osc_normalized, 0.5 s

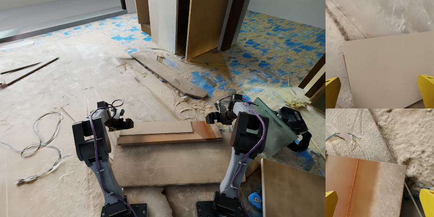R 445 -291 55, 35 39 -85, 14 -92 -36, 93. L 439 256 57, 35 -38 -86, -13 -92 36, 92. Camera -111 19 812, 67 0 -74, -4 -100 -3

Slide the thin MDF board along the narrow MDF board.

[-0.002, 0.017, -0.062, -0.007, 0.002, 0.001, -1.00, -0.001, -0.014, -0.065, 0.000, 0.000, 0.000, -1.00]
